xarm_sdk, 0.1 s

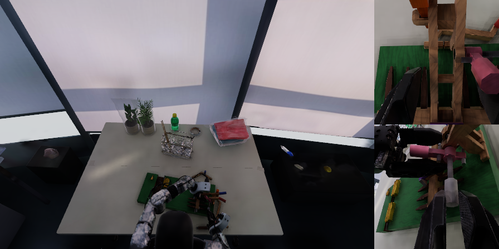R 207 -158 75, 91 19 -36, -13 -70 -70, 13. L 293 -151 71, -13 -70 -70, -98 18 0, 53. Camera -104 -17 1073, 69 -1 -73, 2 -100 3
right.set_servo_cartesian([206.8, -157.6, 74.8, -117.2, -37.7, -60.7])
right.set_gripper_position(132)
left.set_servo_cartesian([293.0, -150.8, 70.7, 179.9, -45.6, -100.4])
left.set_gripper_position(550)

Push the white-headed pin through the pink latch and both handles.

right.set_servo_cartesian([206.8, -157.5, 74.8, -117.2, -37.8, -60.6])
right.set_gripper_position(0)
left.set_servo_cartesian([296.2, -152.3, 62.0, 180.3, -44.9, -100.6])
left.set_gripper_position(558)
